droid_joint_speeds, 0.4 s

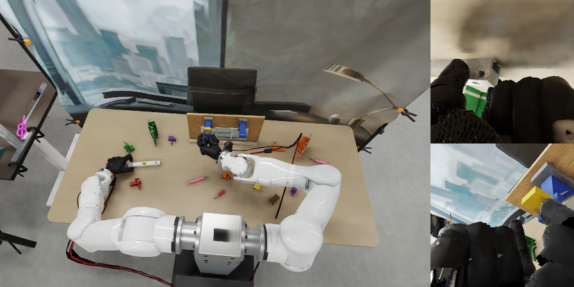R joints -22 -56 -9 -107 -134 -6 16, 489 79 264, 97 3 -23, 1 -100 -8, 33, tips -27 -129 205, -20 -168 199, -21 -125 110, -6 -125 109, 8 -117 98. L joints 89 -34 -68 -52 32 -36 18, 420 482 18, 22 -66 -72, 94 33 -1, 39, tips -22 120 208, -9 167 202, -19 123 108, -9 124 93, 8 116 92. Camera -135 20 1262, 50 2 -86, 7 -100 2

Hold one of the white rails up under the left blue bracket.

[0.00, 0.00, 0.00, 0.00, 0.00, 0.00, 0.00, 0.62, 0.000, 0.000, 0.000, 0.000, 0.000, 0.000, 0.000, 0.000, 0.000, 0.000, 0.000, 0.000, 0.000, 0.000, 0.000, -0.02, -0.03, 0.02, 0.02, 0.02, 0.00, 0.01, 1.00, 0.028, 0.023, -0.009, 0.017, -0.031, -0.015, 0.000, 0.000, 0.000, 0.000, 0.000, 0.000, 0.000, 0.000, 0.000]
